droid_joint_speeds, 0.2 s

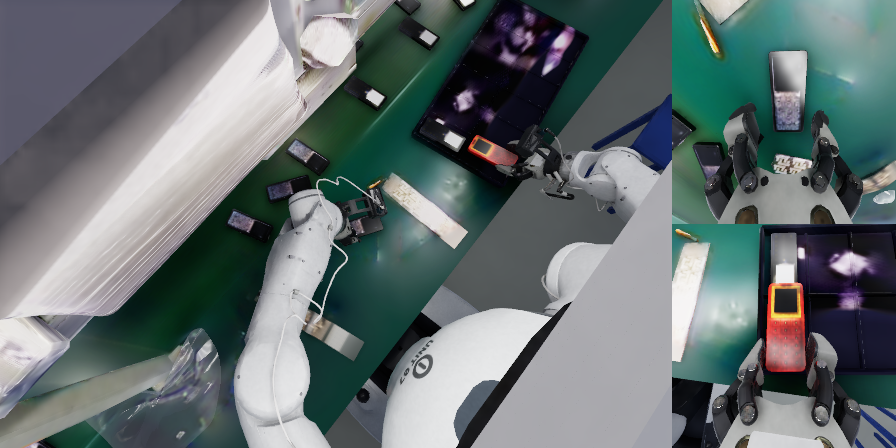R joints -154 -57 138 -98 -48 -38 3, 164 -560 63, 75 9 -65, 13 -99 0, 55. L joints 5 -104 26 -47 34 -50 -20, 359 -158 43, -20 -34 -92, -85 53 -1, 71. Camera 274 6 952, 13 -15 -98, -76 -65 0

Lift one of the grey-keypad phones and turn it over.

[0.00, 0.00, 0.00, 0.00, 0.00, 0.00, 0.00, 0.70, 0.01, 0.00, 0.00, 0.02, 0.01, -0.01, 0.01, 0.40]
